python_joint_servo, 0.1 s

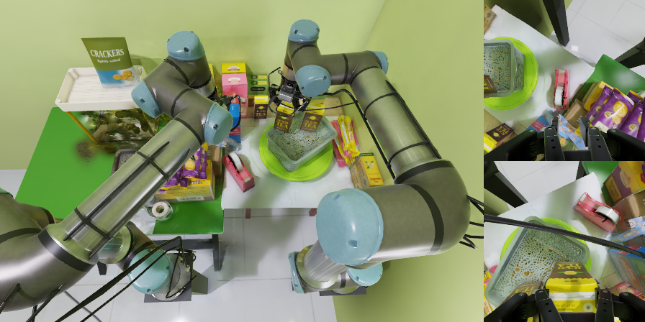R joints 94 -86 91 -95 -90 30, 508 -132 292, 0 0 -100, 44 90 0, 56. L joints 51 -101 99 -95 -94 -73, 414 113 343, 3 -12 -99, -54 83 -12, 34. Camera -83 43 1013, 48 -1 -88, -3 -100 -1
right.servo_j([1.644, -1.494, 1.589, -1.660, -1.569, 0.531])
right.gripper.move(0.056)
left.servo_j([0.887, -1.755, 1.735, -1.658, -1.644, -1.265])
left.gripper.move(0.034)

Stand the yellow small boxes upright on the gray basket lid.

right.servo_j([1.623, -1.553, 1.647, -1.660, -1.570, 0.510])
right.gripper.move(0.038)
left.gripper.move(0.035)
